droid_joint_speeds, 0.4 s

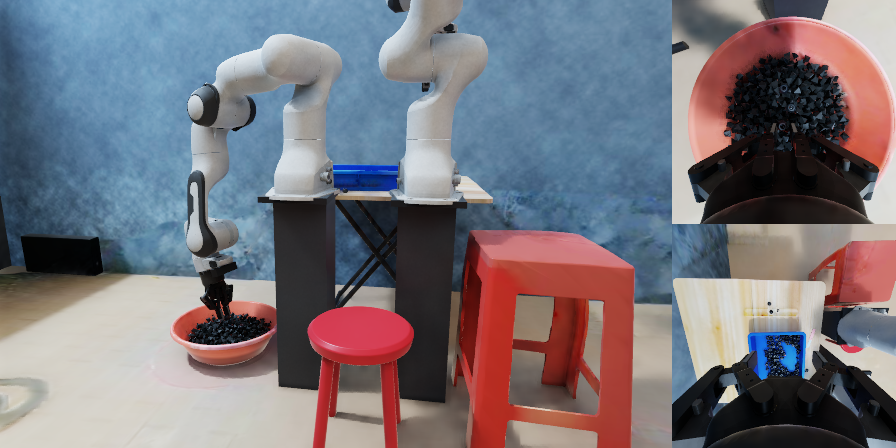R joints 1 -40 0 -154 0 111 45, 324 -155 844, -3 0 -100, -100 -1 3, 85. L joints 66 95 0 -92 -10 168 141, 141 483 115, -9 -30 -95, -94 35 -2, 20. Camera -1143 -119 712, 96 17 -21, 17 -99 0

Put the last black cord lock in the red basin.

[0.00, 0.00, 0.00, 0.00, 0.00, 0.00, 0.00, 0.00, 0.03, -0.01, -0.02, -0.01, 0.03, 0.00, -0.01, 0.99]
